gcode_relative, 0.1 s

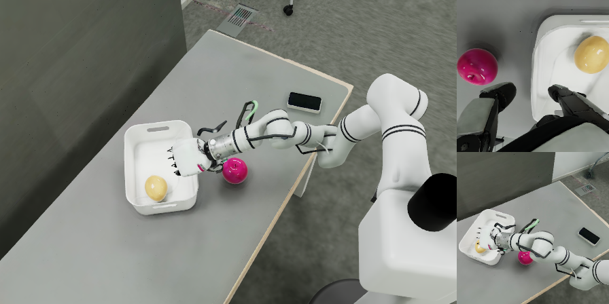R 393 259 123, 31 -30 -90, 73 68 3, 46, tips 35 35 149, 34 107 156, 9 70 85, -9 71 80, -29 73 76. Camera -12 687 1143, 30 -43 -85, -83 -56 0

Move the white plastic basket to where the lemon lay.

G91 G1 X4.4 Y-5.6 Z-0.7 A3.1 B1.9 C1.2 S52.4
